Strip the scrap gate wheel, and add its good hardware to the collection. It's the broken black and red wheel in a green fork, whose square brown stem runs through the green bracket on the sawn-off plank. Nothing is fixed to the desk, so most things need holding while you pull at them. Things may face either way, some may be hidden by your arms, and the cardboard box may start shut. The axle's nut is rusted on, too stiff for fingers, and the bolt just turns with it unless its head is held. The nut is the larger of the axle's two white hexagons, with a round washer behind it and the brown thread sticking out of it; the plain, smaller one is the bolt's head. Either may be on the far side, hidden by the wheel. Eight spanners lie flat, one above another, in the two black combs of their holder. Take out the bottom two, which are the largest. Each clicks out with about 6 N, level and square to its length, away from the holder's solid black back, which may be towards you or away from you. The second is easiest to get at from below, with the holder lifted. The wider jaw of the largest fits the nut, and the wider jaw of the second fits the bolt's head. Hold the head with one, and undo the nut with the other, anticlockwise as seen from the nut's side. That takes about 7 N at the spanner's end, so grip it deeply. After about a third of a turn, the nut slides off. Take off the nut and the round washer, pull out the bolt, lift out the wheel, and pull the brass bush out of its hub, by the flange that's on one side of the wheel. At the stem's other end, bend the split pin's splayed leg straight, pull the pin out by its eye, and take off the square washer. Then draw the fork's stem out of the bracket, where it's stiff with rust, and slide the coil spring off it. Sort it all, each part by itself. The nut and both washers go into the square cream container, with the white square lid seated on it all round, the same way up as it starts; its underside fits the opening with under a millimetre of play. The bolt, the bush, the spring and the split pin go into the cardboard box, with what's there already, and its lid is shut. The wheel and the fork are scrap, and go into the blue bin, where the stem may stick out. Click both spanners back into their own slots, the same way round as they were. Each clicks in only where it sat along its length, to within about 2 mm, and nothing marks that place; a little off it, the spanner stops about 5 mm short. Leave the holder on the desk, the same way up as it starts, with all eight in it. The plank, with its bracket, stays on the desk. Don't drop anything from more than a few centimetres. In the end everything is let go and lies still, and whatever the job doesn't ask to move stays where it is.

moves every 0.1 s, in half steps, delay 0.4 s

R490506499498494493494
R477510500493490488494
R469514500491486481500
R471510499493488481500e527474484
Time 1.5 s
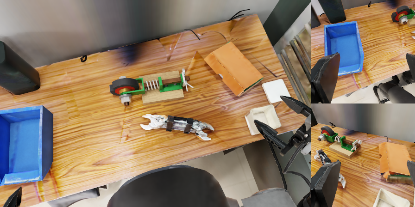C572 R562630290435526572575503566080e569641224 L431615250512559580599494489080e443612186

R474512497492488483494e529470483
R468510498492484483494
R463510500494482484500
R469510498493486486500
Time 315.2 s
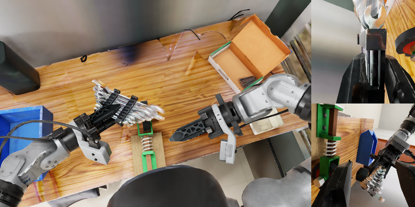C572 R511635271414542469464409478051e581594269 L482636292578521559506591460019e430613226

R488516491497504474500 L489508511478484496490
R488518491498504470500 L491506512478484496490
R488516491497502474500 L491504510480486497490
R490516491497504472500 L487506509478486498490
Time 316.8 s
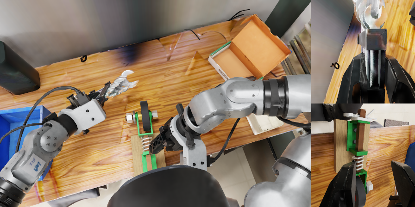C572 R503642266455585473416450481042e568592281 L467646303545556570547552428019e430609228

R491516502502508469500 L479496525482482499490
R492514500501506473500 L481494526485484500490
R491514502501506471500 L479494525484482500490
R491514502502506469500e442488509 L474496526482480499490
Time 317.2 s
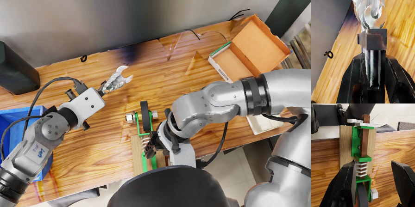C572 R502644264469591473409464481042e560592284 L465649306538565565556540427019e430609232

R489512501503506474500e447488506 L478492527485484500490
R493514504503508474500 L474494526485482500490
R491516502501506471500 L472496528482480499490
R489512501503504474500 L476494527484482500490
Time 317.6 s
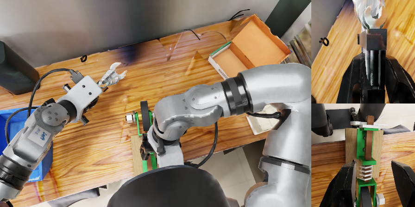C572 R500646263484595473404479482042e552591287 L462651308532574559566528430019e432609237

R492508506503504482500 L472496526484480500490
R495504509503504488500 L470498527481478501490
R498502508504502493500 L474496526485482500490
R498502506 L472496526485484500490
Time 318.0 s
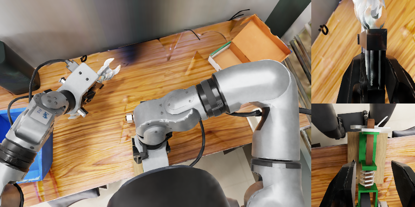C572 R498648262499596474402494484042e542590288 L459653311526581552574517435019e435608243

R498500506 L469496523485482500490
R497500503 L468496527485482502490
R497500503 L469496525487484503490
R497500503 L470498521489486503490
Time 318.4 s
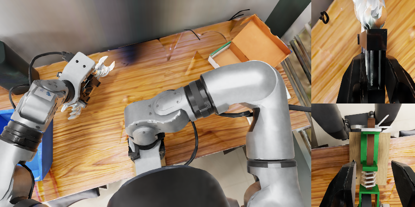C572 R497649262505596474401501485042e538591288 L456655314522588543582507444019e439607250

R499500504 L468498518490488506490
R497500503 L471496517492490506490
R497500503 L473492516496494507490
R497500503 L476492512502498507490
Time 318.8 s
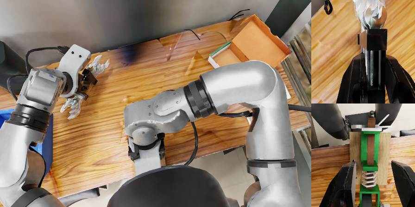C572 R497649262506596474401502485042e538591288 L453657317520592535588499452019e444606257

R497500503 L480494511504502507490
R499500504 L487496511504504507490
R498500506 L485498508504504507490
R499500504 L486500507504504507490
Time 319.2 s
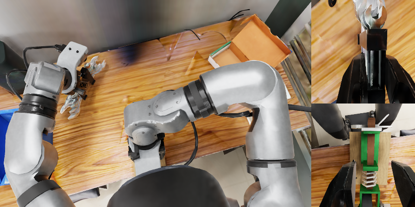C572 R497649262506596474401502486042e538591288 L451659318518594530591495459019e449606261

R499500504 L486500507504504507490
R499500504 L487498509504504507490
L489496510505504505490
L489498510505504505490
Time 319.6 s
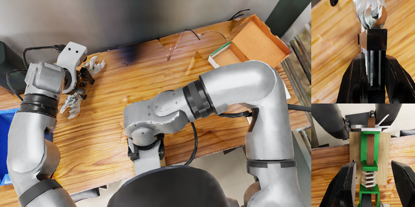C572 R497649262506597474401502485042e538590287 L451660318518594530591495460019e450607261

L487500509505504505490
L489498510505504505490
L491498510504504507490
L491494510504504507490
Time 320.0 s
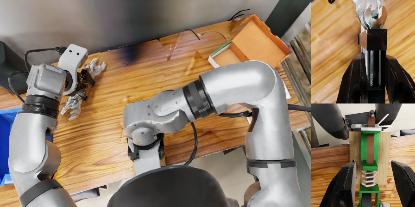C572 R497649262506597475401502485042e538590287 L451662318518594530591495460019e450608261

L489492510505506505490
L489488510505506505490
L489488510505506505490
L488488507504504507490
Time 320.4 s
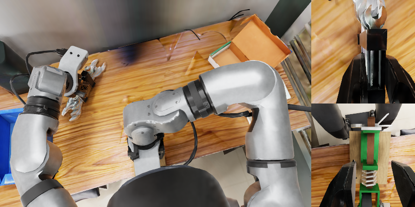C572 R497649262506597475401502486042e538590287 L451664318518594530591495460019e450609261

L488488507504504507490
L488488507502504507490
L488488507502504507490
L486488507502504507490
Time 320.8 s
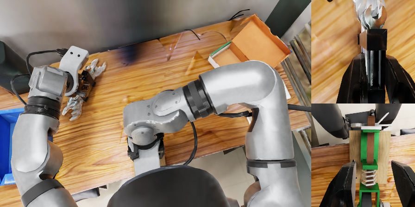C572 R497649262506597475401502486042e538590287 L451664318518594530591495460019e450609261

L485486508504504507490
L487486509504504507490
L487486509504504507490
L488486507504506507490
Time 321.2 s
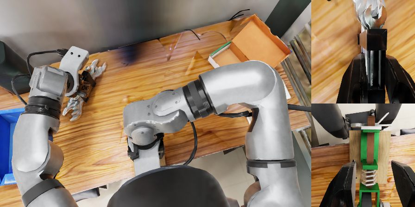C572 R497649262506597475401502486042e538590287 L451665318518594530592495460019e450609261

L487490509504506507490
L485496508504506507490
L483498510506506508490
L483502508504506509490
L485504508504506509490
L484506506502506509490
L500500500500500500490
L500500500
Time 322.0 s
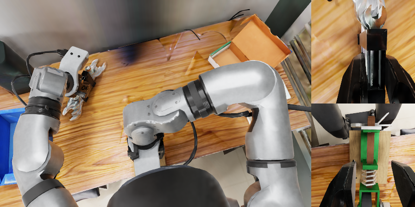C572 R497649262506597475401502485042e538590287 L451665319518593531591496459019e450609261

hold
L496500499
hold
L497500497499506504526
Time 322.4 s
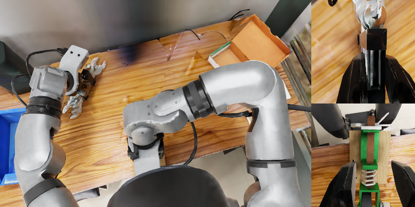C572 R497649262506597475401502485042e538590287 L450665320518593533591496460019e451610261

L497500497501506504526
L497502497501506504522
L491504495498504506500
L489504495497502505500
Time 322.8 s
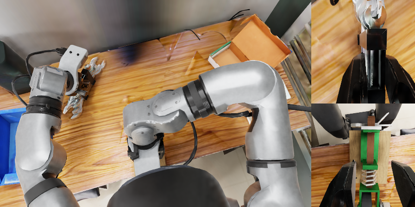C572 R497649262506597475401502485042e538590287 L450665320518593533592495462021e451610262

L487504494497502505500
L489502495498504506500
L488502497498504506500
L489502495498504506500
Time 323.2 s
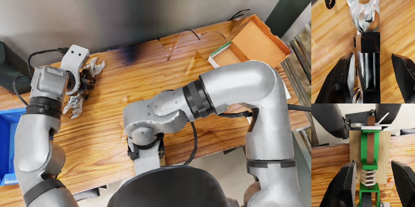C572 R497649262506597475401502485042e538590287 L452665320520592534592495460044e451610261

L489504495497504505500
L491502495498504506500
L488504497498504508500
L488502497498504506500
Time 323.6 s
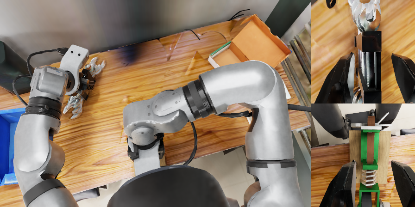C572 R497649262506597475401502485042e538590287 L452665320520592534592495461044e451610261

L488504497497502505500
L488502497498504506500
L486502496498504508500
L488500497498504508500
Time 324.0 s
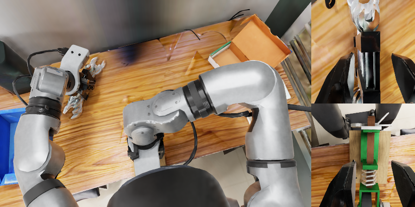C572 R497649262506597475401502485042e538590287 L452665320520592534592494460044e451610261

L486502496498504508500
L488502497498504508500
L488502497498504506500
L486502496498504508500
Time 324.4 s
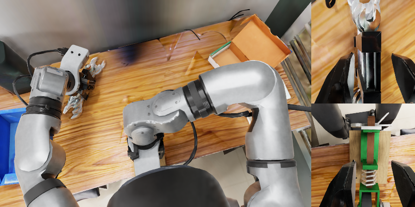C572 R497649262506597475401502485042e538590287 L452665320520592534592494461044e451610261

L488500497498504506500
L486502496498504508500
L488500497498504508500
L486502496498504508500
L488502497498504508500
L488500497498504506500
L488500497498504506500
L488500497498504506500
L486500496498504508500
L486500496498504508500
L486500498500502508500
L488500499500502506500
L490500499
L492500498
L492500498
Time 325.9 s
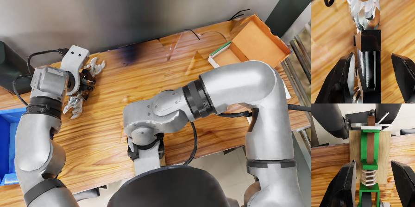C572 R497649262506597475401502485042e538590287 L452665320520592533592494460044e451610261

L492500498
L492500498
L492500498
R501512498 L490500497499502504511
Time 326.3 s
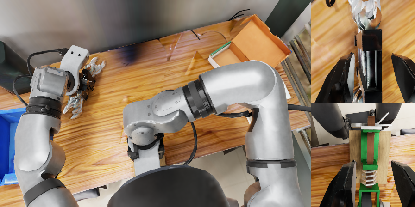C572 R497649262506597475401502485042e538590287 L451665320520592533591495460044e451610261

R501524496 L490500499499502504511
R503534497 L488500499499502504507
R503536497499502502500 L485502500
R503536497 L487500501498504506500
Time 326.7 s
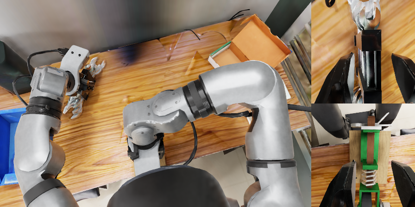C572 R497649262506597475401502485042e538591288 L451665320520592533591495460047e451610261

R503536495 L487500501498502506500
R504536493 L490500499498502506500
R504534493 L492500500500504506500
R503534490 L491488495500504506500
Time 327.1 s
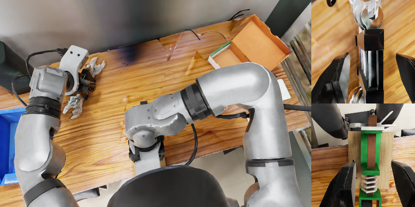C572 R497654262505597475401502486042e537593288 L451665320520592533592494460055e451610261

R503534490 L488478491498504506500
R502530492 L489476487
R503520497 L493476488
R502510499 L493476488
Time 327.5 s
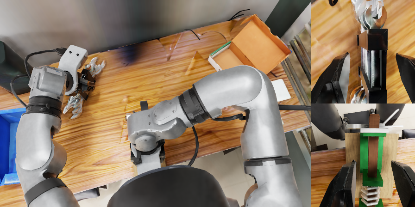C572 R498660261505597475401501486042e536596288 L451665320520592533592494460055e451610262

R502504499 L492474490
R502504499 L492476492
R502504499 L494480492
R502504499 L494482492
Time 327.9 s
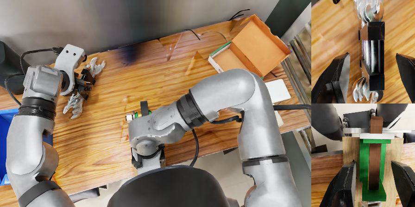C572 R498664260505597475401501485042e535599288 L449662318519593532591495460055e448608260

R501502496 L493484494
R501502496 L493484496
L493486496
L493486494
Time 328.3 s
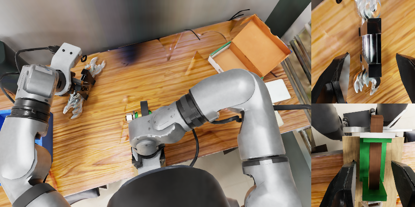C572 R498664260505597476401501486042e535599288 L449658317519593532591495460055e446605259

L495488495
L495486497
L495486497
L493486496
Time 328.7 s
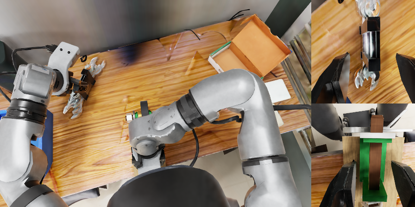C572 R498664260505597475401501486042e535599288 L448656316519593532591496460055e445604258

L493488494
L493488496
L493488496
L493486496
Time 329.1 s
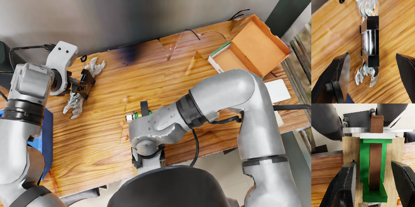C572 R498664260505597475401501486042e535599288 L448654315518593532591496460055e445603257

L493488494
L495490497
L497494497
L496496499
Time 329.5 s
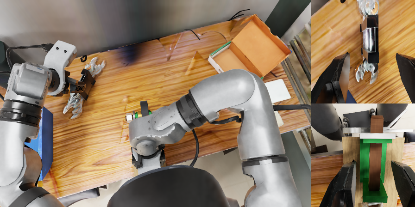C572 R498664260505597475401501486042e535599288 L447652315518593532591496460055e444602256

L496498499
L494498500
L494498500
L494498500
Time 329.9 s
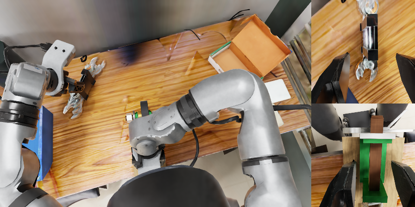C572 R498664260505597475401501486042e535599288 L447651314518593532591496460055e444601256

L494498500
L494498500
L494498500
L494498500
L494498500
L496498501
L496500501
L496500501
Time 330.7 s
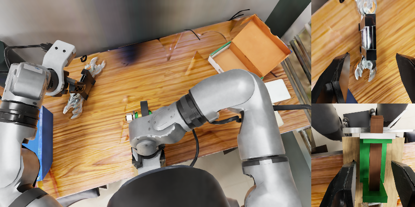C572 R498664260505597475401501486042e535599288 L448651314519593532591495459055e444601256

hold
hold
hold
R500500500500500500460
R500500500500500500460
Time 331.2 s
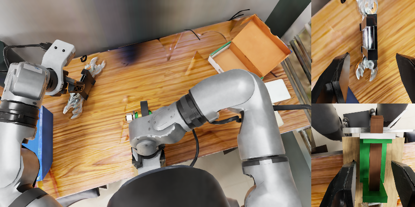C572 R498664260505597475401501486042e535599288 L447650314519593532591496459055e444601256

R500500500500500500474
R500500500500500500490
R500500500500500500489
R500500500500500500489
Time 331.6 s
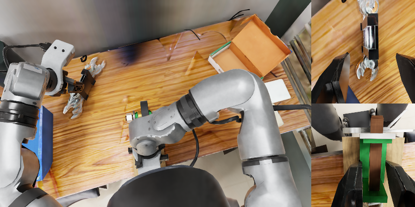C572 R498664260505597475401501486020e535599288 L447650314518593532591496459055e444601256

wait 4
R512500503500496500490 L502498494504506501500
R525500507500490500490 L503496490505512503500
R535498509500484500490 L506496487505516503500
R541498511501482498490 L510498486505516503500
R539498508501482498490 L506500485505516503500
R528498505501486498490 L506502487504512501500
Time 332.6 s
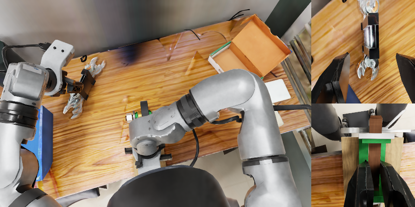C572 R498664260504597475401500485012e536599288 L446650314518593532591497458055e443601255

R527498507501486498490 L507500489504514501500
R529498508500486500490 L506502487504514501500
R536498512500484500490 L504502485503516503500
R539498510501482498490 L504500485505518505500
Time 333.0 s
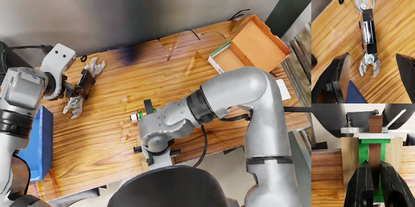C572 R504664261507597475403501477012e540598289 L447649312518592534586502450055e440601252

R537496510501480498490 L504500485505518505500
R529496506501486498490 L504500486503512503500
R528496510502486501490 L504502486503512503500
R528496510502484501490 L504502486503514503500
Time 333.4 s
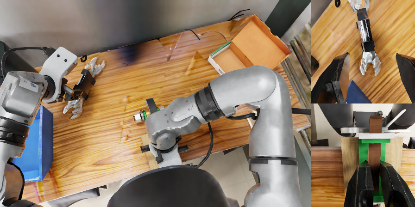C572 R509664263508597475405501470012e544597289 L448648310519592535582505443055e438600249

R534498513502482501490 L502500486505516503500
R534496513500482500490 L504500485505516503500
R534496513500482500490 L504498485505516503500
R524496511500486500490 L503500488503512503500
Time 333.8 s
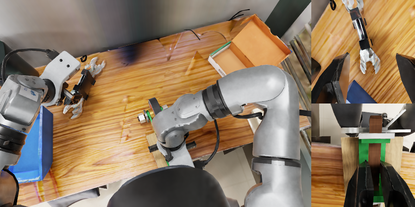C572 R514664264511597476408501462012e547596288 L448648308520591536576509436055e436600246

R524498513502486501490 L503500488505514503500
R527498514502486501490 L504500486505516503500
R533498517500484500490 L503498482507518504500
R535498518500484500490 L505498483507520506500
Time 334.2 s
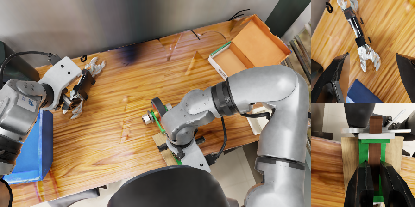C572 R520664266514596477412501452012e550595288 L449647306521590537570513430055e435599243

R527498514500486500490 L504500485505516503500
R518498509501494498490 L508498479507524506500
R509498505 L507496473510532509500
R506498502 L504496476509526506500
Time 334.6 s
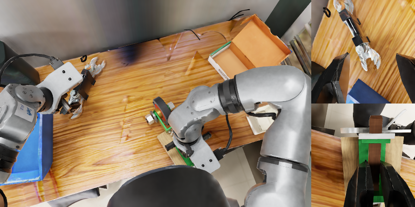C572 R524664268515597479417501445012e553595287 L449646304522590538563517424055e433599240

R506498502 L509496475511530507500
R504498501 L509496473510534509500
R503498503 L506496477508528508500
R505498503 L511496476508530508500
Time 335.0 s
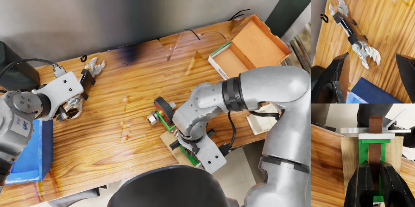C572 R526664269516597479419500441012e554594287 L450645301524589540550524417055e432598235

R505498503 L509496473510532509500
R504498501 L506498477509526506500
R504498501 L510496478509528506500
R504498501 L509496475509528506500
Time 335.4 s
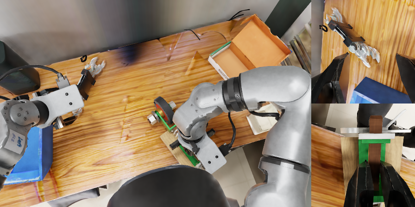C572 R526664269516597479419500441012e554594287 L451643297526588540534531411055e431597230

R506498502 L505496474509528506500
R503498503 L507498475507526506500
R503498503 L508498477507524506500
R503498503 L506498477507522506500
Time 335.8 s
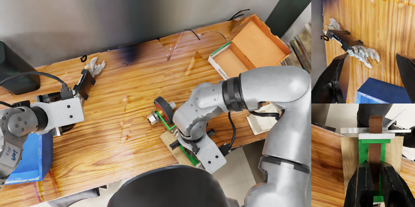C572 R526664269515597479419500441012e554594287 L452642293529586541517538409055e430597226

R504498501 L506500479505520503500
R504498501 L505500481505518503500
L505500483503518503500
L502500484503514503500
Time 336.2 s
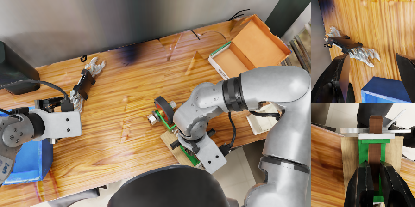C572 R527664269515597479419500441012e554594287 L453641290531585542501543410055e430596222

L502502484503514503500
L498502485503510503500
L502502486504512501500
L501500488504510501500
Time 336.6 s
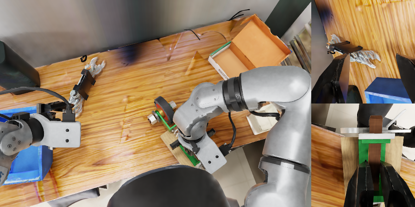C572 R527664269516597479419500441012e555594287 L455640287533585541489547412055e430595220

L499500487502510501500
L499500487501510502500
L499500487502510501500
L500500485503512503500
